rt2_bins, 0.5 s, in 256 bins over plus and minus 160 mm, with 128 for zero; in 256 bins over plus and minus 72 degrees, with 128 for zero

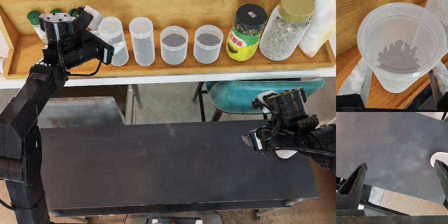R 295 -221 79, 43 17 -89, 36 -93 0, 89. L 532 179 176, 74 -54 -40, -59 -80 0, 61. Camera 6 15 776, 45 1 -89, 2 -100 -1

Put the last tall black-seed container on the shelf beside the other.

0 128 128 128 128 128 128 33 128 128 128 128 127 128 71
